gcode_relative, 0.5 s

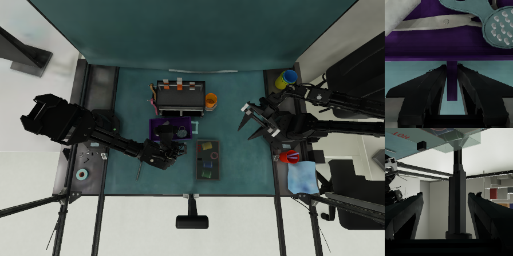R -51 -207 209, -61 55 -57, -67 -75 -2, 45. L -79 98 53, 40 3 -92, 7 -100 0, 10. Camera -154 5 783, 21 -1 -98, 1 -100 1

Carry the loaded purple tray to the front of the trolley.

T1 G91 G1 X0.0 Y0.0 Z0.0 A0.0 B0.0 C0.0 S45.8
T2 G91 G1 X6.6 Y-27.7 Z0.8 A0.4 B0.0 C0.2 S0.0
